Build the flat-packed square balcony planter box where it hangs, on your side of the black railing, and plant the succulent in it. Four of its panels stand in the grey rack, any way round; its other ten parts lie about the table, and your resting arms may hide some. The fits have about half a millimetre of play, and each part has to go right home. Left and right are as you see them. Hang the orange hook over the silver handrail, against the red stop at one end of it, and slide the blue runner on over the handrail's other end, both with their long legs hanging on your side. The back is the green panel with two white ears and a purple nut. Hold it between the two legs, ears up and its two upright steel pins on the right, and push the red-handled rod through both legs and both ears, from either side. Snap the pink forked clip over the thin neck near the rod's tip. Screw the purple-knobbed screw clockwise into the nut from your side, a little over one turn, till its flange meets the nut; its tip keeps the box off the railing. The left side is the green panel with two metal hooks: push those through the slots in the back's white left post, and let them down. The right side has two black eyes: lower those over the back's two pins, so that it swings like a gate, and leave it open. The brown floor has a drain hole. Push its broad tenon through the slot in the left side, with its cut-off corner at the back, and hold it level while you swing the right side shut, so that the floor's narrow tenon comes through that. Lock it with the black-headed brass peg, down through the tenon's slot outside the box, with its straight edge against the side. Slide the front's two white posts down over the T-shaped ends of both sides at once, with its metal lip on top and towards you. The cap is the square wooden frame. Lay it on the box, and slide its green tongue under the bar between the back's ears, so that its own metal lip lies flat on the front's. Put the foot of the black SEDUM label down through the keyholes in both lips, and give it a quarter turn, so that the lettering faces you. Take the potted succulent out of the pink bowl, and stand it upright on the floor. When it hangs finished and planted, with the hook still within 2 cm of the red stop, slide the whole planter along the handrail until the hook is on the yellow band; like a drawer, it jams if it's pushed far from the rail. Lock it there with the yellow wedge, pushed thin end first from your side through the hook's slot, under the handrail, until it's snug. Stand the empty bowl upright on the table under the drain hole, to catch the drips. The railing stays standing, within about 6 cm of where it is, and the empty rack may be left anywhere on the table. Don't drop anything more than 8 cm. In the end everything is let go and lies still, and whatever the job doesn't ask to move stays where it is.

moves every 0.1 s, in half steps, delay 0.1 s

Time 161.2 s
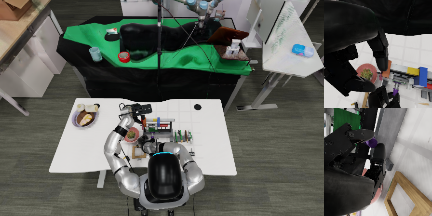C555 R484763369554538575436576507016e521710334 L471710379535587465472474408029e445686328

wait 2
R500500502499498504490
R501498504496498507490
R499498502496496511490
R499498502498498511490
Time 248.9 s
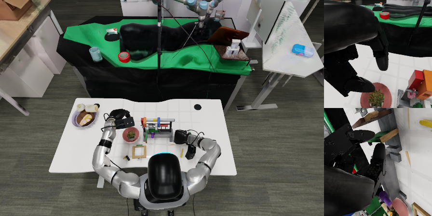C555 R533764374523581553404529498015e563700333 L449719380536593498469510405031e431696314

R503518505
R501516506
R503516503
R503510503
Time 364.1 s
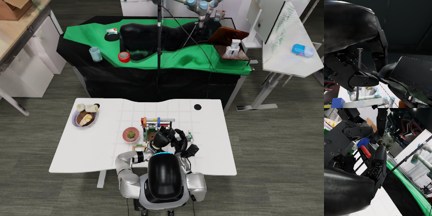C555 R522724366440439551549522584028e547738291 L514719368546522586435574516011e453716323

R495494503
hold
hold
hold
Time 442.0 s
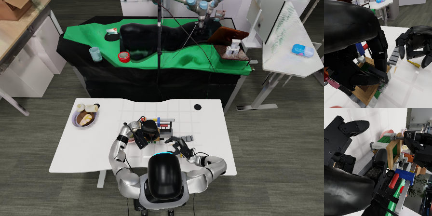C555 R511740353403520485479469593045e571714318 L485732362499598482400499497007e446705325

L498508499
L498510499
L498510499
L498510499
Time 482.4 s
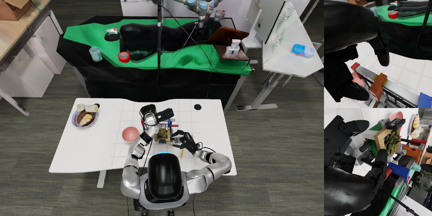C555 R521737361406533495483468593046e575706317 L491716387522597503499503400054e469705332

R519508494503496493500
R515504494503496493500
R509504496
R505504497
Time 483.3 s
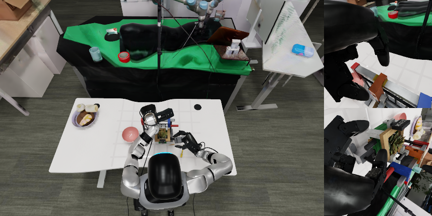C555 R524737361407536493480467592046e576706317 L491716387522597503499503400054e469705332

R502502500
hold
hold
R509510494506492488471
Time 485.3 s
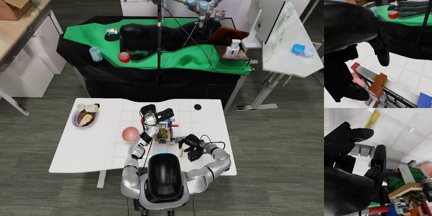C555 R534756355464591481418478552021e574704320 L491716387522597503499503400054e469705332

R507530511518480469500
R503528514516480470500
R503526512515484474500
R503522512511486477500
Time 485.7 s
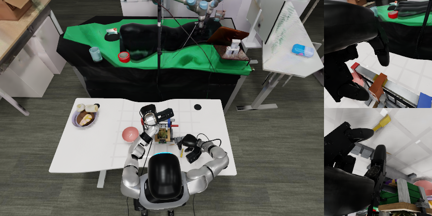C555 R535762356483598487409490539021e572705322 L491716387522597503499503400054e469705332

R502512508507494486500
R500508508507494488500
R500510508507492488500
R498514511509490484500
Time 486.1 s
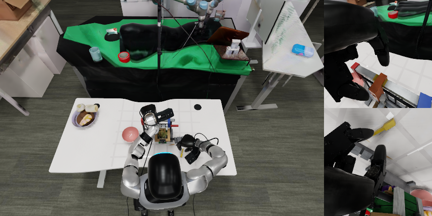C555 R535764357494599491406497533021e571705324 L491716387522597503499503400054e469705332

R496514511509490484500
R500508510508494490500
R497504507503498495500
R497500505
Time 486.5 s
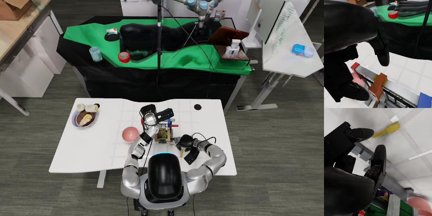C555 R535767358502600494404504528021e570705325 L491716387522597503499503400054e469705332

R497498505
R497498505
R497498507
R497498505
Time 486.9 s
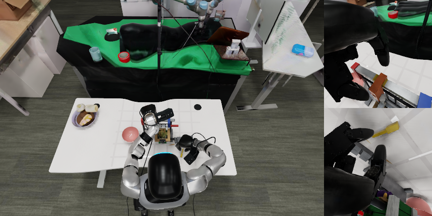C555 R535767358503600495404504528021e570706325 L491716387522597503499503400054e469705332

R499498502
hold
hold
R500500500500490502500
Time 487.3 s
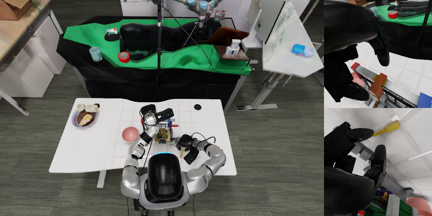C555 R534767358502600495404504528021e570706325 L491716387522597503499503400054e469705332

R500500498500480502500
R501500498502482500500
R505502495500490498500
R503502495
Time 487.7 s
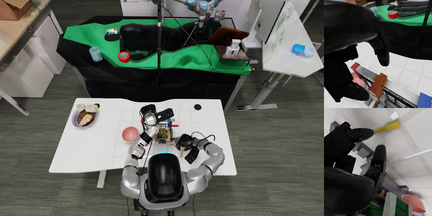C555 R534766358501600495402502521021e568706326 L491716387522597503499503400054e469705332

R503502497
hold
hold
hold
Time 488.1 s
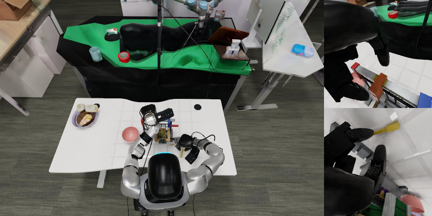C555 R534767358501600495402502520021e568706326 L491716387522597503499503400054e469705332

hold
hold
hold
R498514500
R498526500
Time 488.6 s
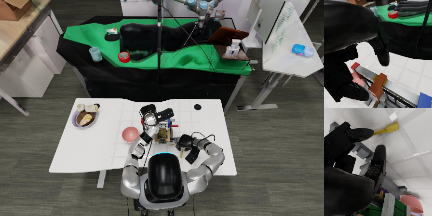C555 R534767358502600495402503519021e568706327 L491716387523597503499503400054e469705332

R502526501
R506524501
R506520499
R503522497
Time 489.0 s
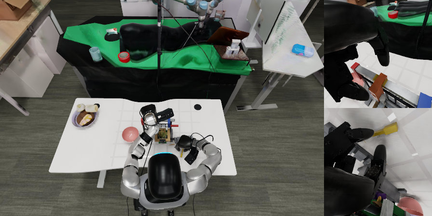C555 R533771358501600495402502519021e565709327 L491716387523597503499503400054e469705332

R505516497
R505516495
R505516495
R503520495
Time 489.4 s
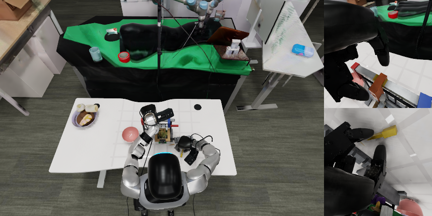C555 R533774358501600496402502519021e564711328 L491716387523597503499503400054e469705332

R503514497
R505508497
R505506497
R505506495
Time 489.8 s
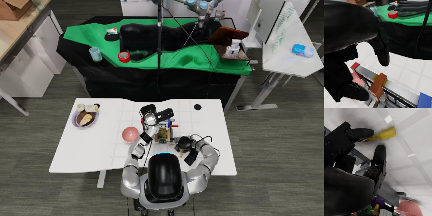C555 R533775358500600496402501519021e563712328 L491716387523597503499503400054e469705332

R505506495
R505506495
R505506497
R505506497
R505506495
R503506495
R503504495
R503504495
R501504496
R503504495
R503504495
R501504496
R503504495
R503504497
R503504497
R503504495500500498481
R501504496498500499481
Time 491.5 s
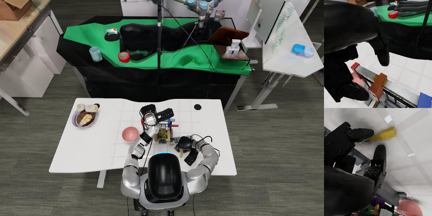C555 R534775358501600495402502520017e563712328 L491716387523597503499503400054e469705332

R495502497500500500490
R490500500
R489500498
R489500498
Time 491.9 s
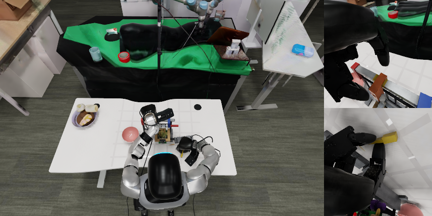C555 R535775358503600495402504521005e563712327 L491716387523597503499503400054e469705332

R488490501
R488482501499496504499
R486466501499496506499
R487450507502498508499
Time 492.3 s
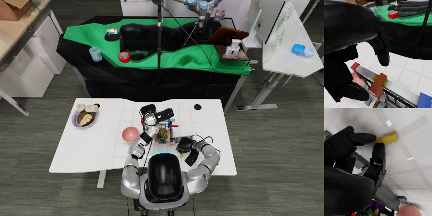C555 R535775357504600494402505519005e564711327 L491716387523597503499503400054e469705332

R486434511504500507499
R480428511504500509499
R479446509504500509499
R479468509504500509499
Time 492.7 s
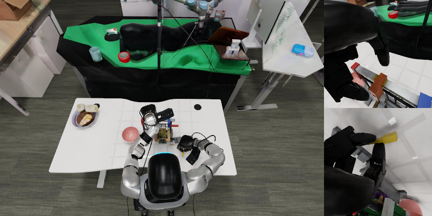C555 R536767357505600494402506519005e569706326 L491716387523597503499503400054e469705332

R482480512504500507499
R487482515504502507499
R489482513504502507499
R489482513506500507499
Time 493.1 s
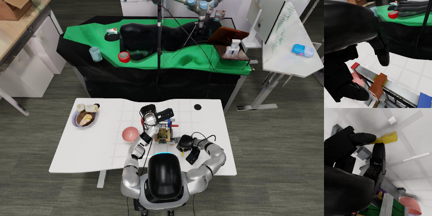C555 R535765357504600494402505519005e570705326 L491716387523597503499503400055e469705332

R490486511503500505499
R494492508
R497496503
hold
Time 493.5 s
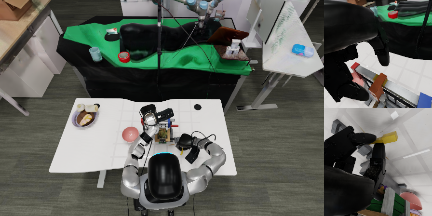C555 R534764358501600495402502519005e570704326 L491716387523597503499503400055e469705332

hold
hold
hold
R486456493494498501499 L464472512493496497468
R472412484488496503499 L430446525486492493468
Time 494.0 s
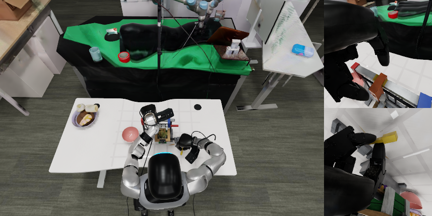C555 R534762358502600495402503520005e570702326 L489715387522598502499502400049e467702333

R451386472481492506499 L408432521477494481478
R435386466478490509499 L408436509470498470490
R426394464474490510499 L421438496475508463500
R418398466474492510499 L435440486481516461500
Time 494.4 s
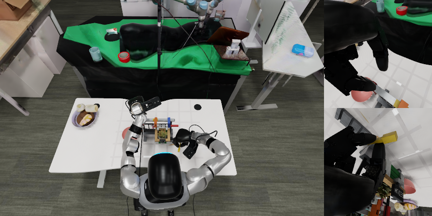C555 R526744356499599486401502516005e573695325 L474703391533594493504492400027e462693334

R418422472473494508499 L454452480490520465500
R420446475475494508499 L468458479496522472500
R426460480477496507499 L477462479498522476500
R452472489486498503499 L487474487500516484500
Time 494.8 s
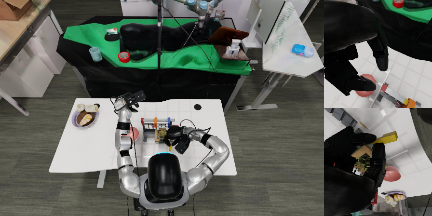C555 R512731352496596472401499512005e569691329 L464694388549586484493486401027e455686333

R447486492486498503499 L482478484505516485500
R434496491484496504499 L475474481507518486500
R418498492483496506499 L468468477510522483500
R449496500491500504499 L481482482505516487500
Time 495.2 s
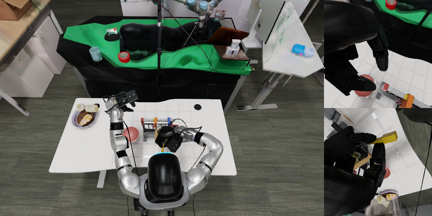C555 R501729349495592462400498508005e563693334 L459689385555582482483490402027e451683331

R449506503491500504499 L475482479512516491500
R440516499489498505499 L463480474517518494500
R430522500487498505499 L454478470521520495500
R439526502488500503499 L449484467525520502500
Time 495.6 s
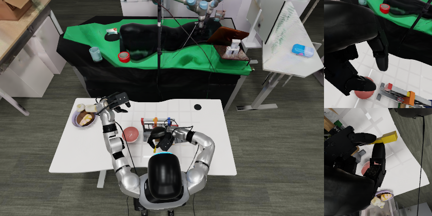C555 R488732348493589454400495506005e553698338 L451685381557581484473500404027e445683328

R442532505488500503499 L442490464528518508500
R455524502493500504499 L452492470525514509500
R478512503 L454494470526512515500
R495502503 L447500467527508520500
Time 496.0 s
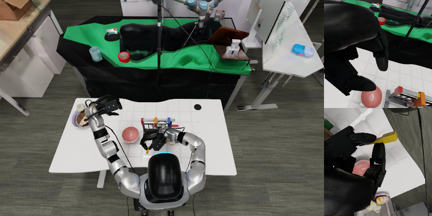C555 R480736349491586450400495508005e544702339 L441684376551586492466512407027e438685323

L442504462529506528500
L449500465530506532500
L457502467527508535500
R497498497 L464502467523508536500
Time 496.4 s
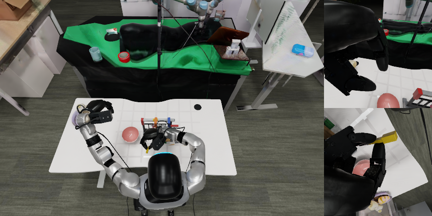C555 R480737350491586450401495508005e544702339 L432685370536593504462518409027e433689318

L472506469521508536500
L479508472519510537500
L490510474515514538500
L497510476513514538500
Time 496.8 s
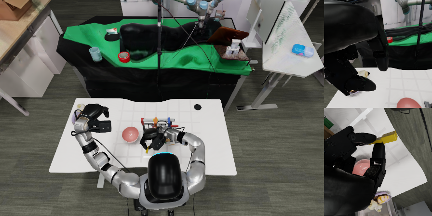C555 R480736349491586450400494508005e544702339 L426686365513598513453518413027e430692313

L503516479511518537500
L510520481511520537500
L516524482508524535500
L523528482506526534500
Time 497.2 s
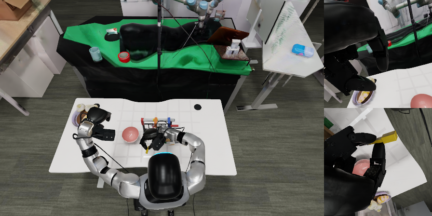C555 R480736349491586450400494508005e544702339 L428690362489598519439508421027e428696309

L529534485503528530500
L536540486502530528500
L542546484502534524500
L545550483499536523500
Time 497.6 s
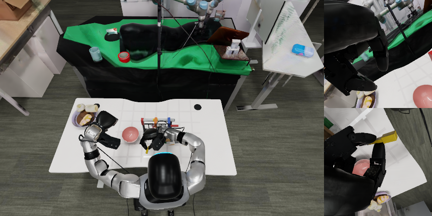C555 R480736349491586450400494508005e544702339 L433696360476594523427498431027e428700307

L551554482498538519500
L555558479497540515500
L558560474498540511500
L557556472498540509500
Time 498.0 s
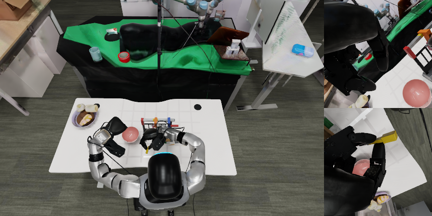C555 R480736349491586450400494508005e544702339 L442705357471591529414488450027e429706305

L539538481499528504500
L540536478499528502500
L547544473498532500500
L540538476498526500500
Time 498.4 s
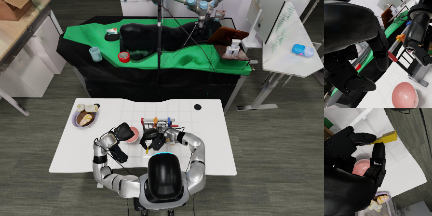C555 R480736349491586450400494508005e544702339 L451712354473590535407485467027e430711304

L543536474500528500500
L550540468500532498500
L541534472499526496500
L542530470501528496500
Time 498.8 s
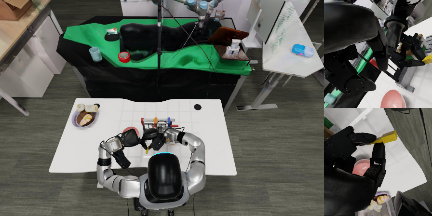C555 R480736349491586450400494508005e544702339 L459718350480589541402485484027e433716302

L551532464503532493500
L542526470501526494500
L538522471501524496500
L538520471503524493500
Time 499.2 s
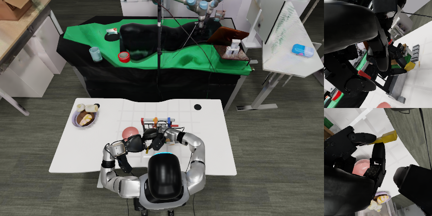C555 R480736349491586450400494508005e544702339 L467722346488588547401487499027e436720301

L542520468502526491500
L525514476501518494500
L522514479499514496500
L522514479499514494500
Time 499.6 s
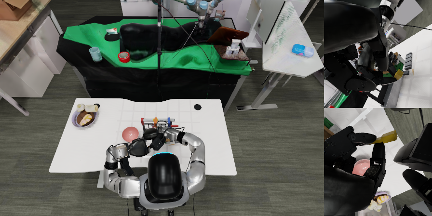C555 R480736349491586450400494508005e544702339 L472723343496586552401489511027e438723300

L522512479499514494500
L518512479497512495500
L516510482497510495500
L516512482497510495500
